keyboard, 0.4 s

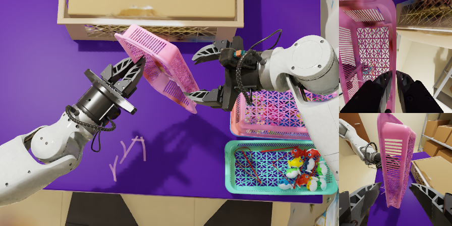R 51 1010 293, -82 56 10, 19 10 98, 71. L -66 1060 348, 66 -5 75, -71 29 64, 7. Camera 1343, 0 98 21, 100 0 0

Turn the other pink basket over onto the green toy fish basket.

R> a8 f6 x1 L> x7
